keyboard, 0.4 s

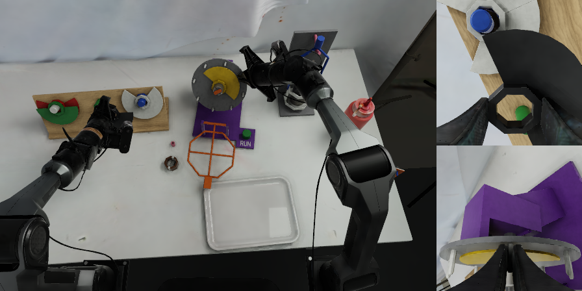R 67 687 532, -52 70 48, 51 71 -48, 5. L -311 724 426, 0 59 81, -33 77 -55, 42. Camera 871, -1 91 42, 100 1 0

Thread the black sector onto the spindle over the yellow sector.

R> x5 L> d44 r6 s1 k4 e2 l1 x12
